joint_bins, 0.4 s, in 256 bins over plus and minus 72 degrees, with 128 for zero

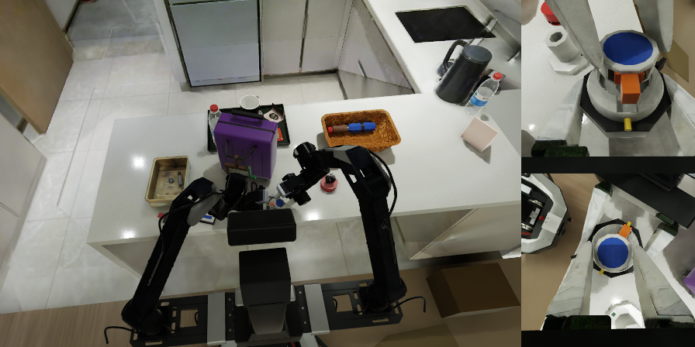R joints 21 128 -81 32 38 -96, 327 -83 95, -12 64 -76, 88 42 21, 35. L joints -36 145 -66 -43 -48 41, 335 -68 48, -2 -92 -39, -99 9 -14, 68. Camera -155 9 1018, 55 -3 -83, -9 -100 -2

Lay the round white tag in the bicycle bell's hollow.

128 131 130 123 128 128 0 128 128 128 128 128 128 70
